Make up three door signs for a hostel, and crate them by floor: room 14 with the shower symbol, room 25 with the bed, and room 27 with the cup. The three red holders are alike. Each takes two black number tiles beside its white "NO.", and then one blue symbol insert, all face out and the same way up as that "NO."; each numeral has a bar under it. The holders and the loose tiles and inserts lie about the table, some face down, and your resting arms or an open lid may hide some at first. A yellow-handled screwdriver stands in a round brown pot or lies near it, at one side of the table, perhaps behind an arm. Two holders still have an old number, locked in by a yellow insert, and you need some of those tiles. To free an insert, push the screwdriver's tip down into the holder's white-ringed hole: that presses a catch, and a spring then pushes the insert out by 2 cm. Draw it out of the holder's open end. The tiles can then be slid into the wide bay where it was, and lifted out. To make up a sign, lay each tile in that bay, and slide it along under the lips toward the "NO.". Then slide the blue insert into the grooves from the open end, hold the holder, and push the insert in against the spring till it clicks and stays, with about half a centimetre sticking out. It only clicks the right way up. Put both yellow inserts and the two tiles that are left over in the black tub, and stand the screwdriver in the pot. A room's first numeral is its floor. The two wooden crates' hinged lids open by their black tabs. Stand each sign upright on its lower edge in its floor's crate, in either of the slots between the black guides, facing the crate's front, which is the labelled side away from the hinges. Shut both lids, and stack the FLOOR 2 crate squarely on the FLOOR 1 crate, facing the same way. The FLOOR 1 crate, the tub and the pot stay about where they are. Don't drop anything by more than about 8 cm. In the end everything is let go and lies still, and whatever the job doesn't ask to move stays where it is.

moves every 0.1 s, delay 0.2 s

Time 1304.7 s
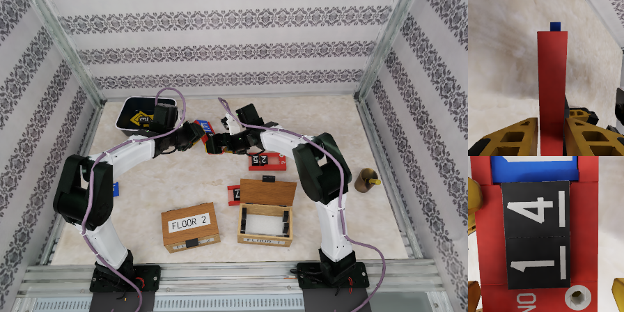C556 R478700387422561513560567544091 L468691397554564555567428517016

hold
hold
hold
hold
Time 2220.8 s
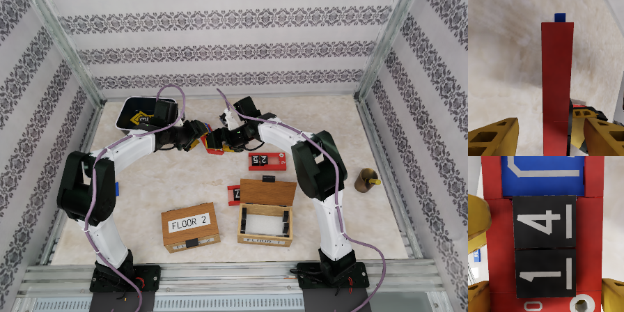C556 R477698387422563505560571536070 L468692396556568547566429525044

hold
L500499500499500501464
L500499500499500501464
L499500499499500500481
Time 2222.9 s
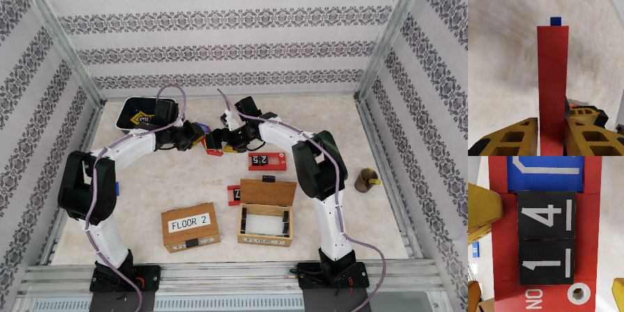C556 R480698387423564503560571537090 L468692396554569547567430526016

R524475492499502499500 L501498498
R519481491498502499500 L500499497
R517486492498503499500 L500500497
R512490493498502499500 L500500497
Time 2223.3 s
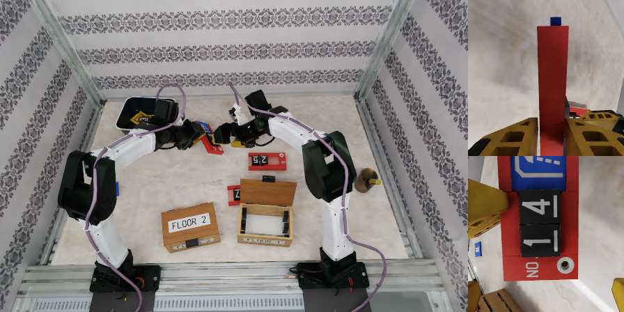C556 R486692388423564506561570537090 L468692397555568548566429525016

R508493493 L500499498
R504496492 L500497498
R503498492 L500497499
R502499493 L500497499
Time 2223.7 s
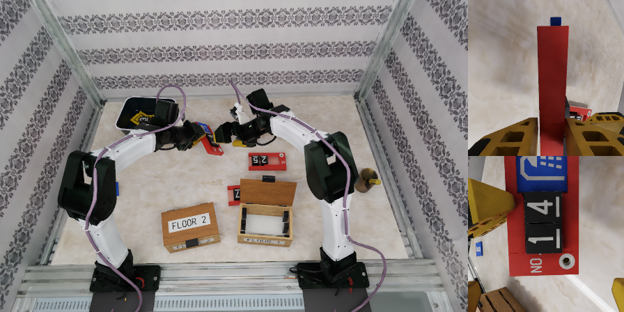C556 R486691388423564506561570537090 L468692396555569548566430526016

R501500493 L501498499
R501500493
R502500494
R504500495
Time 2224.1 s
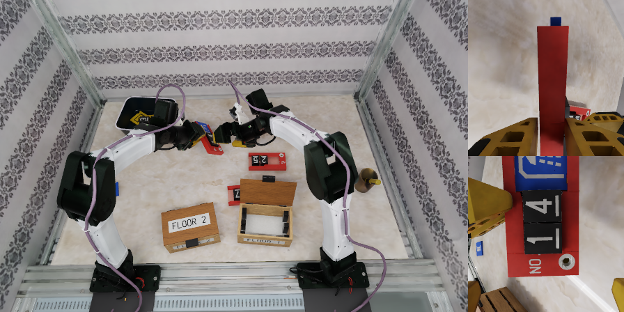C556 R486691387423564506561570537090 L468692396555568548566429525016

R504500496
R504498497
R503494499
R502492501
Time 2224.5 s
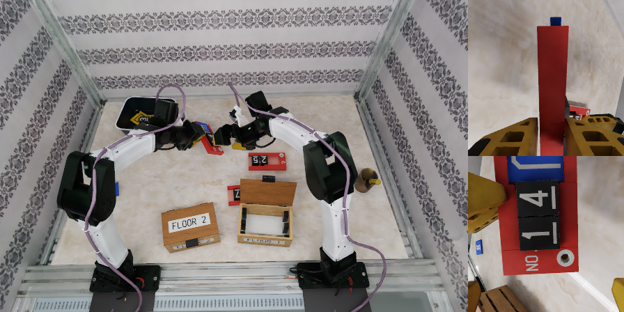C556 R486693386424564504562571534090 L468692396555568548566429525016

R501493501
R501498501
hold
R500502501
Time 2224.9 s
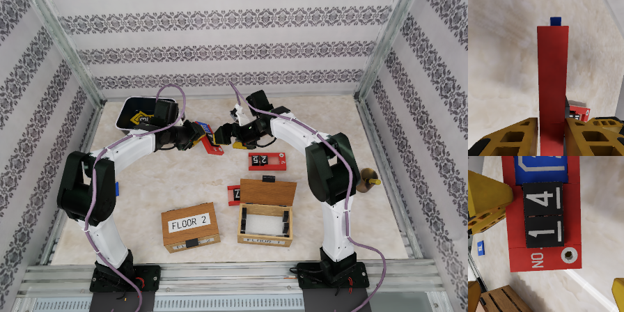C556 R487690386424564506562571534090 L468692396555568548566429525016

R500502501
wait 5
R493504503501499502500
R486507506502499503500
R481511505501498503500
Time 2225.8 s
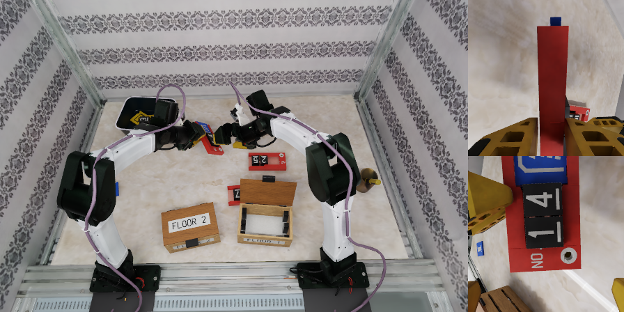C556 R487690386424564507562570535090 L468692396555568548566429525016

R480517503
R482522502497498501500
R485523503497499500500
R489518504
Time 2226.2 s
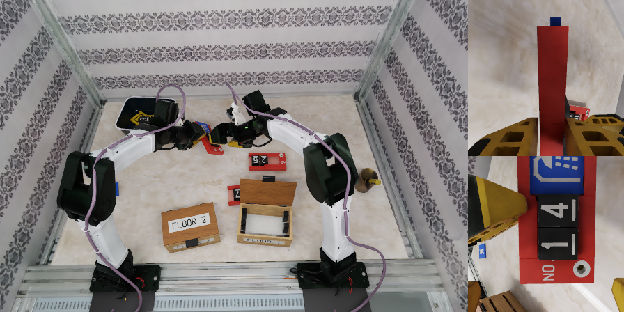C556 R482691386422562507560571538090 L468692396555568548566429525016

R490515504
R490515504498500500500
R490517504
R490519503497499499500
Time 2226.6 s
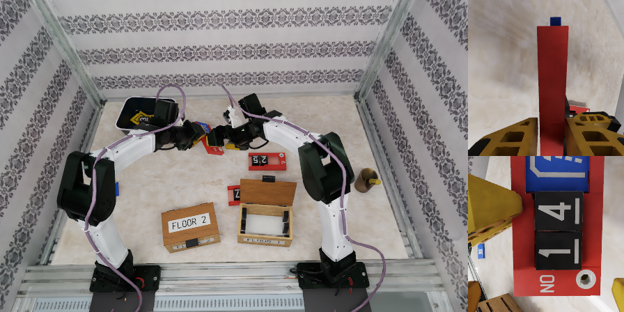C556 R480693386421562507559571538090 L468692396555568548566429525016

R491518503497499499500
R493515504
R494511504
R495509505
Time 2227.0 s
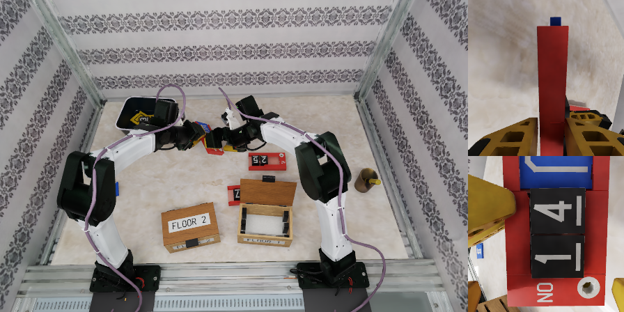C556 R478695386422562505559572537090 L468692396555568548566429525016

R495508505
R495509504
R495509504
R496509503
R498506501
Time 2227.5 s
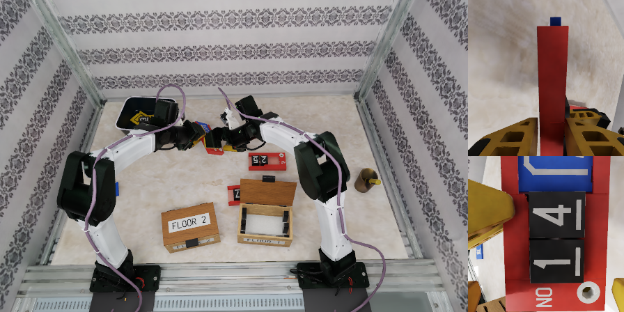C556 R478696387422562505559572537091 L468692396555568548566429525016

hold
hold
hold
hold
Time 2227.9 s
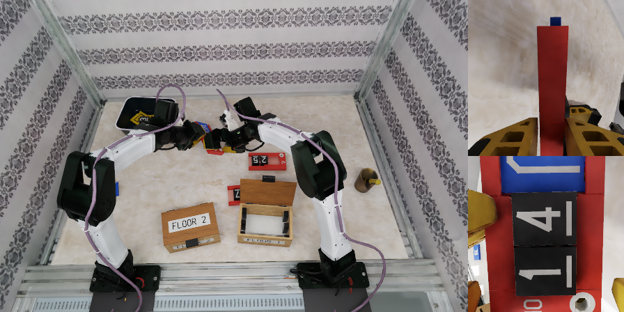C556 R477698387422563504560572536091 L468692396555568548566429525016

R500499500500500500469
R500499500500500500469
R500499500500500500484
R500499500500500500491
R500499500500500500490
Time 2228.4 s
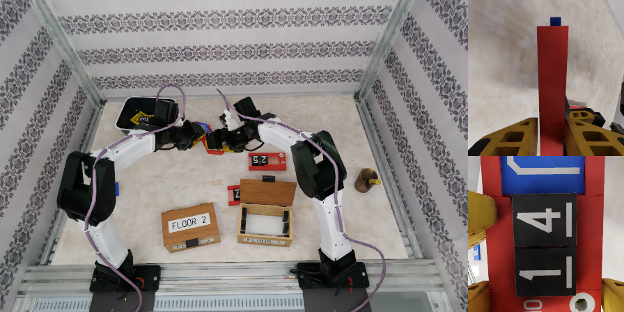C556 R477698387422563504560572536070 L468692396555568548566429525016

R500499500500500500490
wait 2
L499500500499500500522
L500500500499500500522
L499500500499500501517
L499502501
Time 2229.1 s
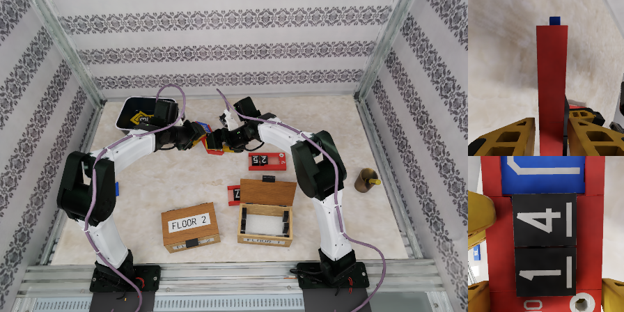C556 R477698387422563504560572536070 L468691396556568548566429525036

L499503501
L499502501
L492499495498500501500
L486496489497500502500
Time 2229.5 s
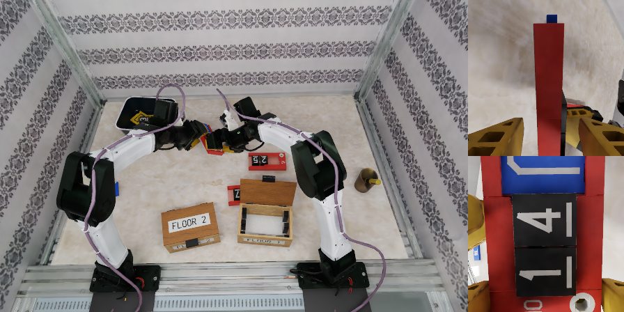C556 R477698387422563504560572536070 L468691396556568547566429525037

L479487484497500502500
L476481481
L474481482
L480492486499501503500
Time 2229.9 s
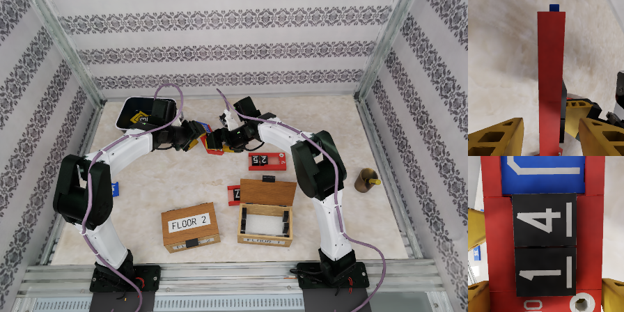C556 R477698387422563504560572536070 L465686392555569546566430527037

L485498490499500503507
L487501494499499503507
L486499497501498503500
L487499499501499503500
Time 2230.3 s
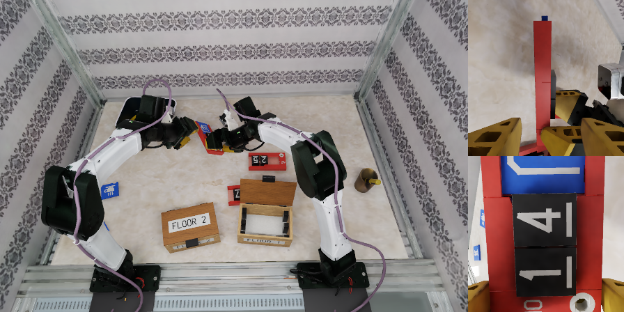C556 R477698387422563504560572536070 L462681390555569548566429527041

L491503501501499503500
L495509502500500503500
L498511504
L499513505
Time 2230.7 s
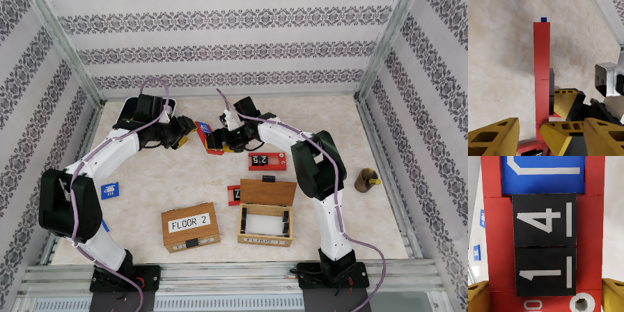C556 R477698387422563504560572536070 L461679389554569548566429526043

L500514506
L500515507
L499515507
L499515507
L499515507
L499514507
L499515507
L498513506
L498510504
L498506501
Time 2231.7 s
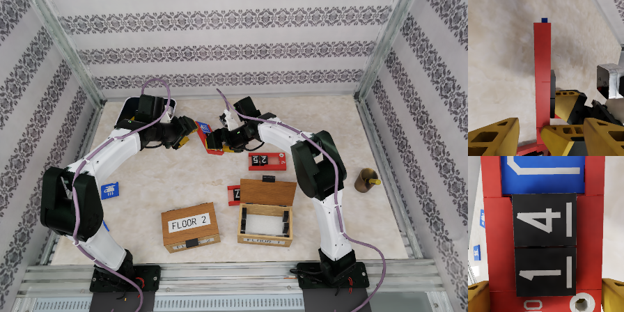C556 R477698387422563504560572536070 L461681391554569548566430527043

L499504500
L499504498
L499504498
L499504498
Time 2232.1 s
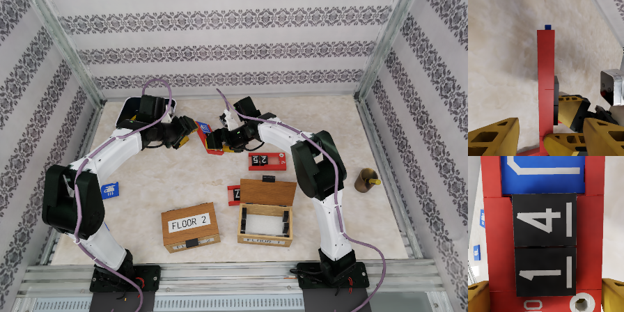C556 R477698387422563504560572536070 L461682392553569549567430526043

L500502498
L500502498
L500502499
hold
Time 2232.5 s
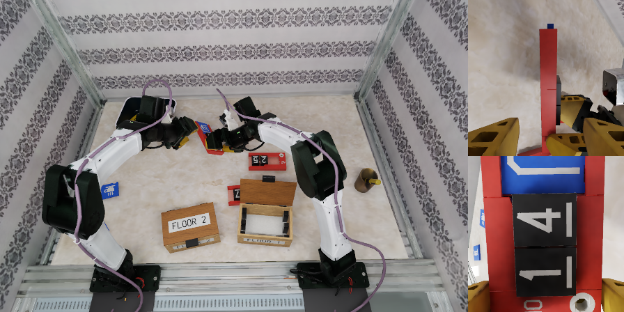C556 R477698387422563504560572536070 L461682391553569549567430526043

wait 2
L505504504501500499500
L510506509502500497500
L513511511
L513512511501500497500
L511509510
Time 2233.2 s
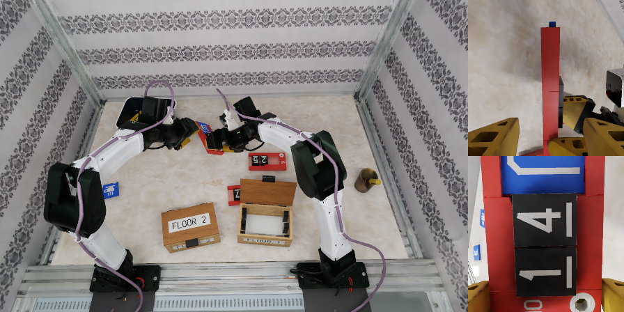C556 R477698387422563504560572536070 L463686392554569548567430525043

L509505509
L506501508501498498500
L506500507
L505501506499498498500
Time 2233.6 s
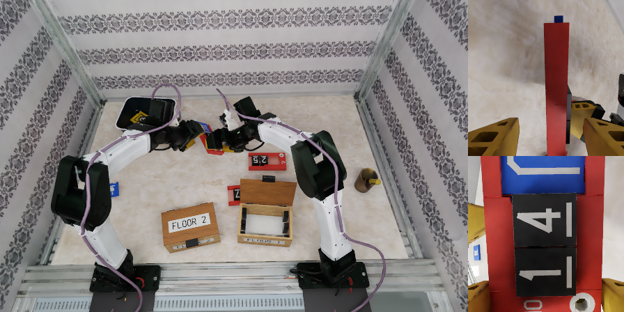C556 R477698387422563504560572536070 L465690394555569547567430524043

L506502506
L506501507
L506498508
L505495508501498498500
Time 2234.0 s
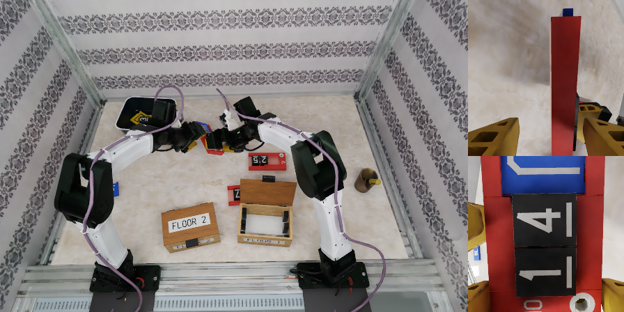C556 R477698387422563504560572536070 L466692394554570546568431526043

L503493507501498498500
L502492507502498498500
L502490507502498498500
L502490507502498498500
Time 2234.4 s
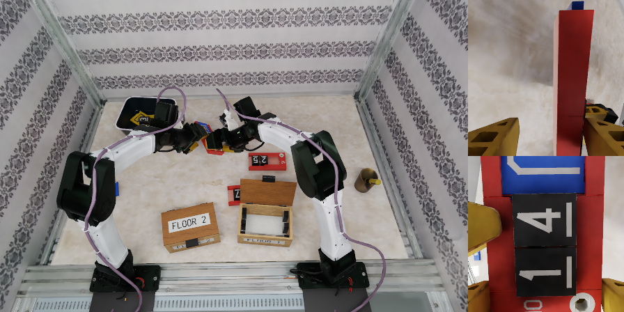C556 R477698387422563504560572536070 L467694394554571545568431526043

L502491506502498498500
L502491506502499498500
L502492505
L502494503
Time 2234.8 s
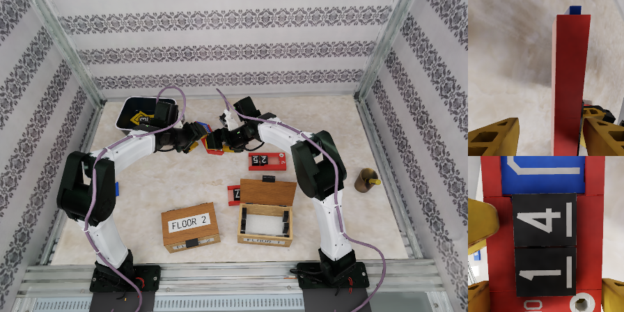C556 R477698387422563504560572536070 L467693395554570546567430527043

L501498501
hold
hold
hold
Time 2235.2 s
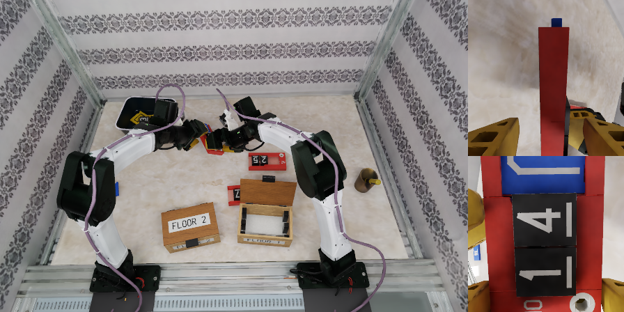C556 R477698387422563504560572536070 L468691396555569548566430526043

L500501499500500500465
L500501499500500500465
L500501500500500500482
L500502499500500500493
L500501499500500500493
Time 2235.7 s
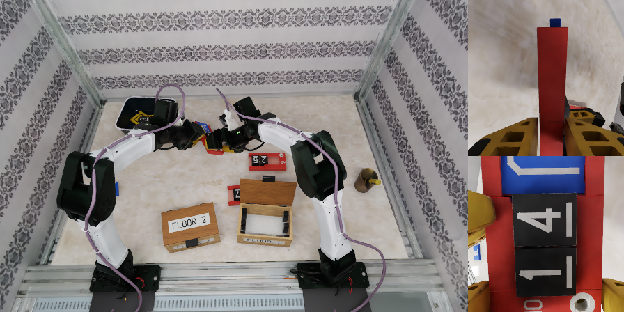C556 R477698387422563504560572536070 L468691396555569548566429526016

L500501499500500500493
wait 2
R500500500500500500522
R500500500500500500522
R500500499500500500515
R501502498
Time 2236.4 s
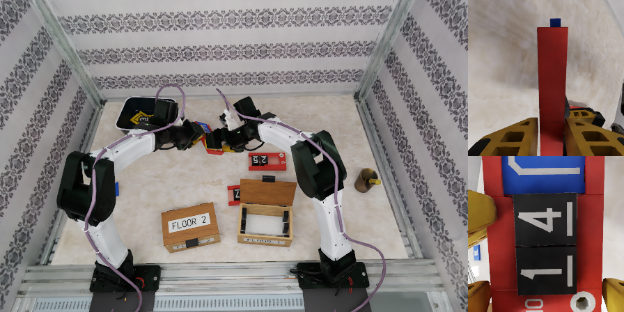C556 R477698387422563504560572536090 L468691396554569548566430526016

R501502498
R501502498
R509499496498500499500
R518496493497499499500
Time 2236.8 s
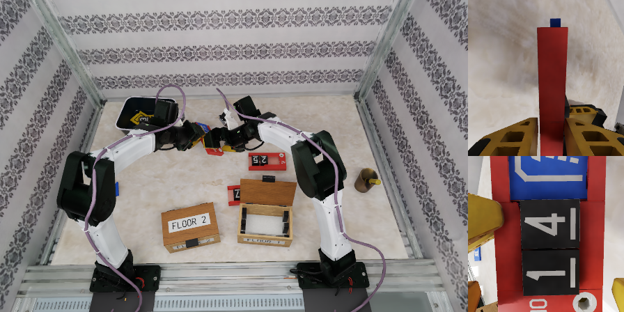C556 R477697387422563505560572537090 L467692396554569548566430526016

R527488493497499498500
R533483491496500498500
R535478492497501499500
R529479492
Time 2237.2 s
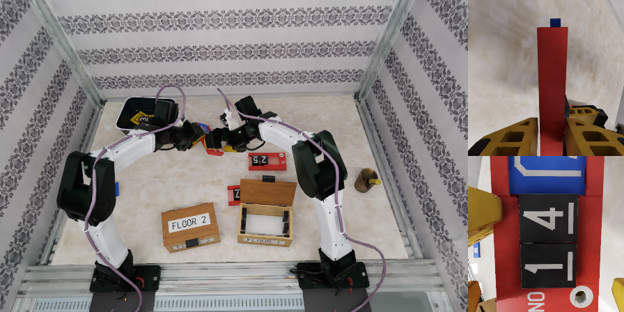C556 R479697387422563503559571537090 L467692396554569548566430526016

R523485491497502499500
R520492491497502498500
R518497492496503498500
R513500492496502498500
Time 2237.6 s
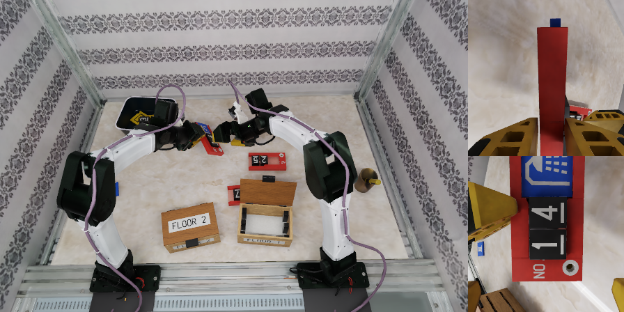C556 R486690388422562506560571538090 L467692396554569548566430526016

R508503492496502498500
R504505492496501498500
R502506492496501498500
R501507493496501498500
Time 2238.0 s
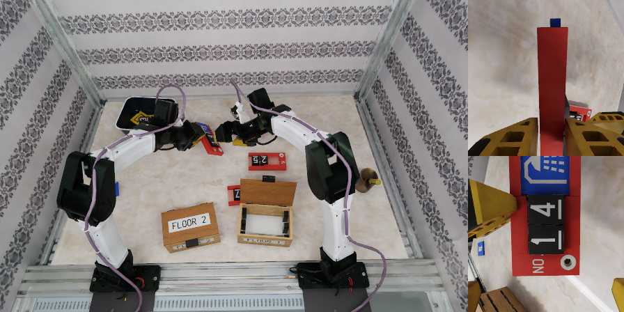C556 R487690388422563506560571538090 L467692396554569548566430526016

R500507493496501498500
R500507493496501498500
R502507494496502498500
R503507495496502498500
R504507495496502498500
R503506496497502499500
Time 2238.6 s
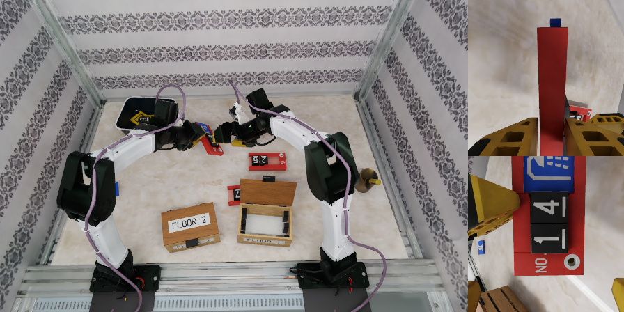C556 R486690387422563506560571538090 L467692396554569548566430526016

R503505497498502499500
R502501499
R501497501
R500495502
